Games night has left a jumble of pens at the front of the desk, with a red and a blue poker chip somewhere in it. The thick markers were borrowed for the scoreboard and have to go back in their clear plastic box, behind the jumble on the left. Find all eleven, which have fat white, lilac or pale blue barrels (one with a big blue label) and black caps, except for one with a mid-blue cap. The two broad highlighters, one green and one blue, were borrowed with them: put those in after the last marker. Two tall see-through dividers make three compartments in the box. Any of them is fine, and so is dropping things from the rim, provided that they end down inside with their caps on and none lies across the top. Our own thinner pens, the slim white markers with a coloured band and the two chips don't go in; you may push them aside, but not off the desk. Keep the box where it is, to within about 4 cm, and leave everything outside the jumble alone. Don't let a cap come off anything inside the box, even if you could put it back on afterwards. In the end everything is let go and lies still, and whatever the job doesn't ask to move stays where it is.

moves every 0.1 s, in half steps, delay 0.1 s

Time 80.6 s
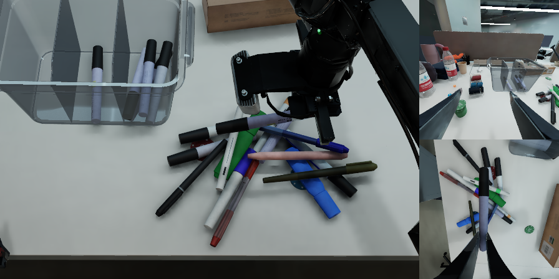C564 R534680347488599499493501600014 L428665317503502600600500497089

R493478503502512508490
R499484502
R498486499
R499488497
R501488498
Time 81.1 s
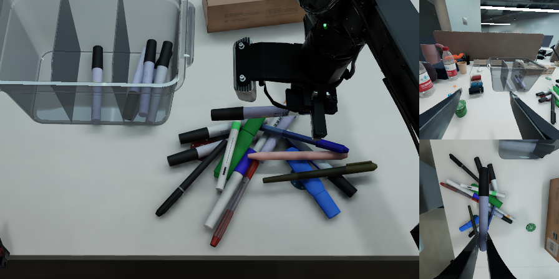C564 R532678348484599499501501600014 L428665317503502600600500497089

R501490498
R498494499
hold
hold
hold
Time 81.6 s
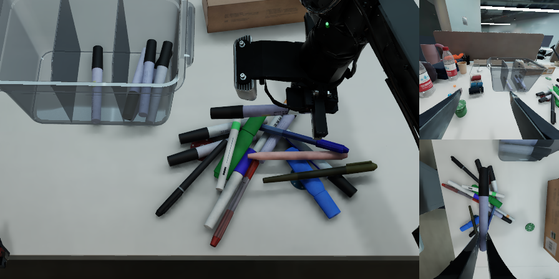C564 R532677348483599500501500600014 L428665317503502600600500497089

hold
R494480501505504503490
R489462505510508510490
R483440508516514516490
R478432511520516521490
R468436515510524524490
R463440516504528527490
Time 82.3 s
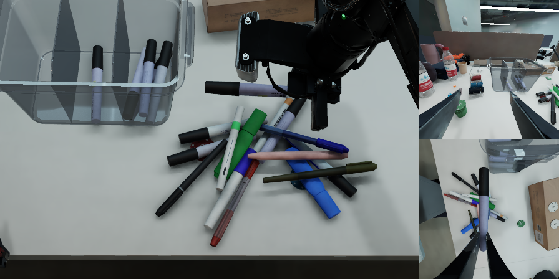C564 R530665349474596512511491599014 L428665317503502600600500497089

R459458513495532525490
R459474511486534524490
R458488512483536525490
R459492511483536525490
R457494514484536523490
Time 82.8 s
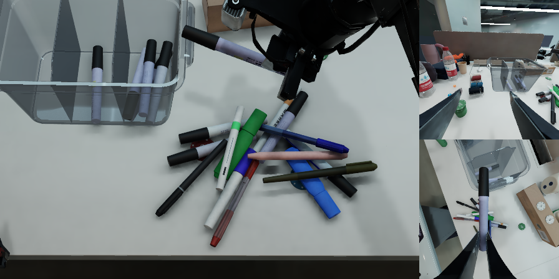C564 R521655352459590516537500593014 L428665317503502600600500497089

R456494518486534524490
R456500518484534523490
R457502521483536522490
R455506520481536521490
R456504518482536519490
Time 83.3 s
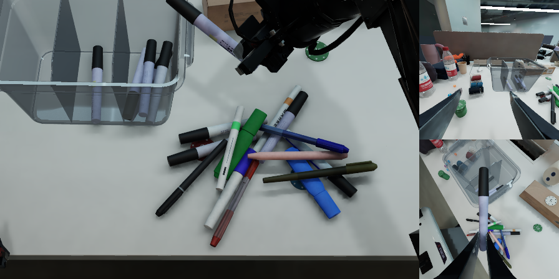C564 R513653354449584518559519578014 L428665317503502600600500497089

R458502520482538519490
R457504521482538519490
R457508521482538519490
R457510521482538516490
R454512522483538515490
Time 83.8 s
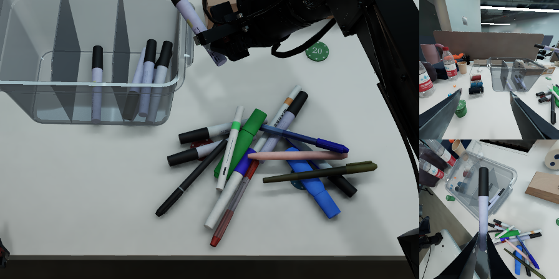C564 R504653357444580522575538554014 L428665317503502600600500497089

R455512523483540515490
R453516526485540514490
R454522529487542513490
R448532530488542514490
R449534528491538513490
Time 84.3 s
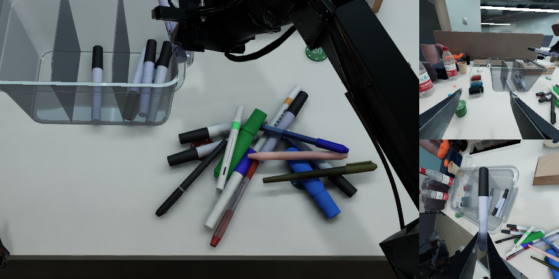C564 R493656360442577527582552525014 L428665317503502600600500497089

R463524526498528511490
R471520524500520507490
R477522523501516506490
R476522520502514504490
R479524517502510504490
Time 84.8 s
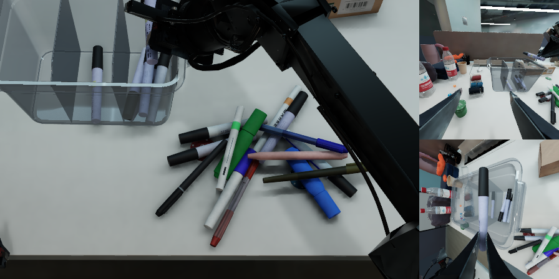C564 R486661363443575534581559507014 L428665317503502600600500497089

R482520516502508504490
R486516517503508502490
R490512515504506501490
R489514512503506499490
R488516514503506499490
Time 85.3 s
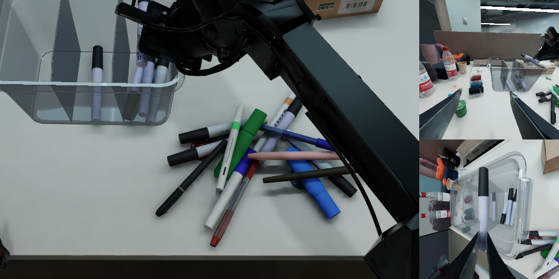C564 R483664364443574535579561503014 L428665317503502600600500497089

R487518513
R489512512504504501518
R494506513504502501518
R497504512504502501513
R498504511
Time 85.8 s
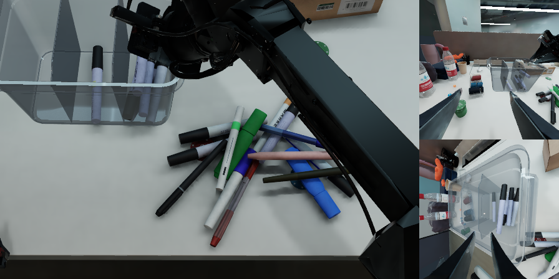C564 R482666364443574536579561501030 L428665317503502600600500497089

R498504511
R499504509
R500504507
R499504504
R501502503
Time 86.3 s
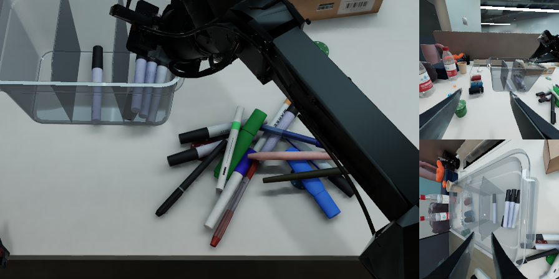C564 R482666365443573537579561502030 L428665317503502600600500497089

hold
hold
hold
R511490495501498498500
R524480490502496497500
R542466480502494494500
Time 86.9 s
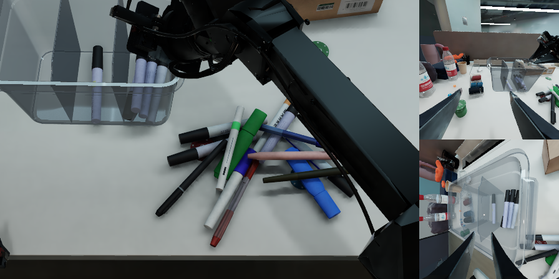C564 R482667365443574537580560502030 L428665317503502600600500497089

R554452474502492494500
R560458468502492494500
R561470464502490494500
R564482464502490494500
R562486462501490496500
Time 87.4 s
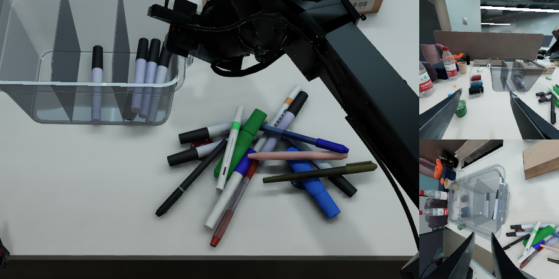C564 R496659360446576537583556506030 L428665317503502600600500497089

R562494462502488494500
R562502462501486491500
R563510465502484489500
R561516464503482488500
R558522465505480486500
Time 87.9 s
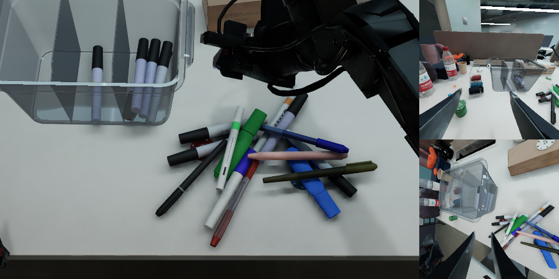C564 R511660353448579534585550514030 L428665317503502600600500497089

R557526466506478485500
R556532468504476483500
R554534467505474482500
R554534464505474482500
R554534467505474482500
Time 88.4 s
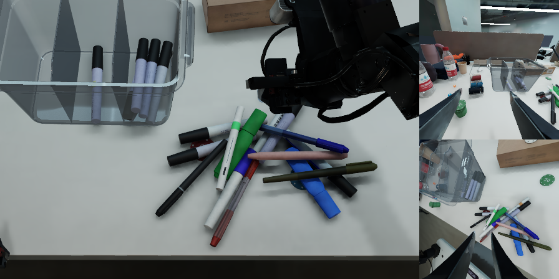C564 R525668346454584529588538530030 L428665317503502600600500497089

R556534468505474482500
R557536469505476479500
R556536468505476479500
R557536469506476480500
R557536469506474480500
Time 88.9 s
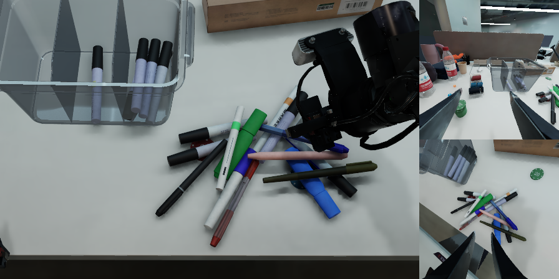C564 R538677340462589525586523547030 L428665317503502600600500497089

R555536472506474480500
R550532473505476482500
R545528477506480485500
R536520483505484489500
R520510489503490492500
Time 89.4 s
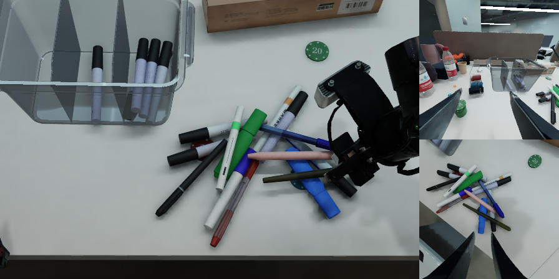C564 R550685334471593524579509561030 L428665317503502600600500497089

R515508489502490494500
R516510487502492494500
R516512487501492496500
R514510490501494496500
R513508492501494496500
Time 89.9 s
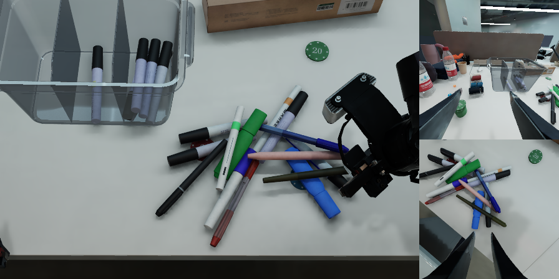C564 R554687333474594524575504566030 L428665317503502600600500497089

R512508489501494496500
R512508489501494496500
R511506491499494497500
R507504493
R502502494
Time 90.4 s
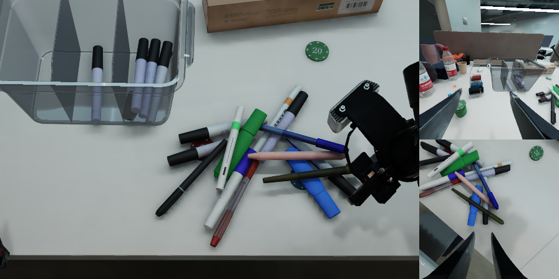C564 R557689332477594524573500568030 L428665317503502600600500497089

R497500493
R497500493
R499500494
R499500494
R499500494
R499500494
R499500494
R498500496
hold
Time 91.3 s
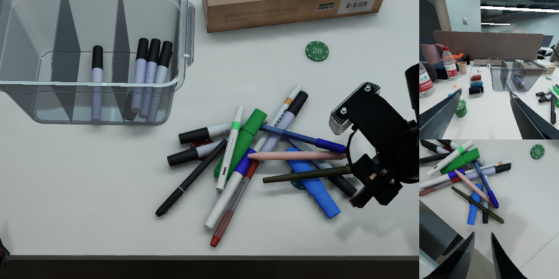C564 R557689331477594524572501569030 L428665317503502600600500497089

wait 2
R501522498
R502546497
R501558503
R499560512
R493558517
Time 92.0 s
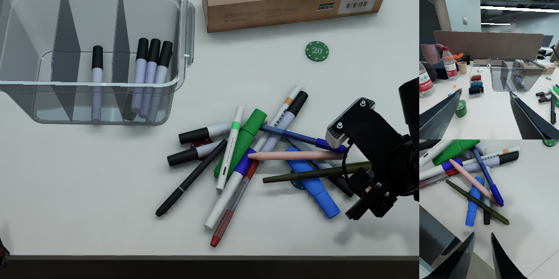C564 R557697329476595522572502569030 L428665317503502600600500497089

R489556519
R489544519
R490534518
R495522514
R499514509
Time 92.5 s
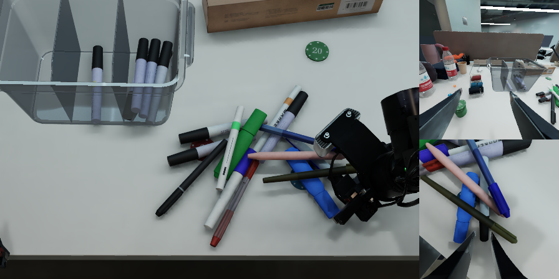C564 R555708332476594523572502570030 L428665317503502600600500497089

R501508506
R499506504
R501506503501502498476
R501504503501502498476
R502504504501502498488
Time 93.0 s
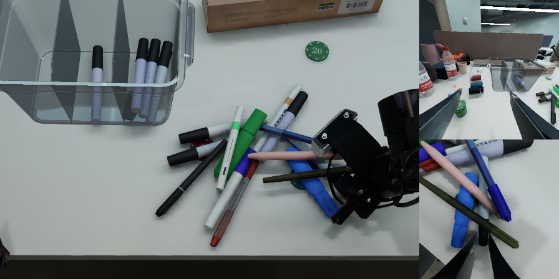C564 R555709333475594524572501569017 L428665317503502600600500497089

R502502504499502497494
R503502502499502497493
R502502501499502497493
R504498498496500495490
R505492496493500493490
